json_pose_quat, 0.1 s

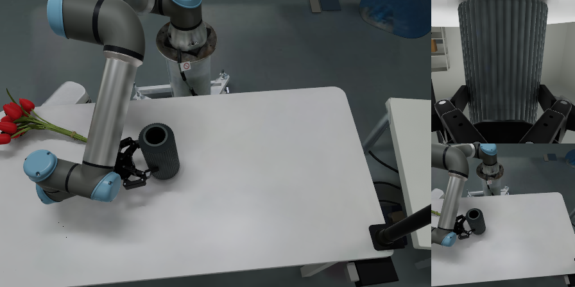R 538 159 96, -71 71 0, -71 -71 0, 87. Camera 871 486 987, -43 -18 -88, -40 92 1
{"arm": {"position": [0.538, 0.159, 0.096], "rotation": [0.271, -0.652, 0.272, 0.654], "gripper": 0.087}}

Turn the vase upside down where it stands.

{"arm": {"position": [0.537, 0.160, 0.097], "gripper": 0.083}}
